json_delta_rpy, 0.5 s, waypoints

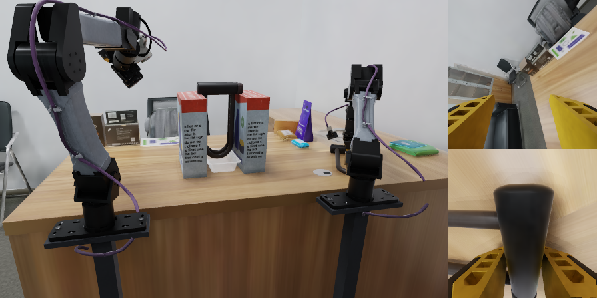R 390 -574 14, -7 4 -100, 86 -51 -8, 41. L 375 307 347, 90 28 -33, -11 -59 -80, 76. Camera -604 174 372, 93 -20 -30, -21 -98 0

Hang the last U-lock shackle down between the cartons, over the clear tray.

{"right": {"position": {"x": -6.4, "y": 22.7, "z": 92.8}, "rotation": {"roll": -1.3, "pitch": -4.2, "yaw": 2.9}, "grip": 0.00}, "left": {"position": {"x": 0.1, "y": 0.0, "z": 0.0}}}
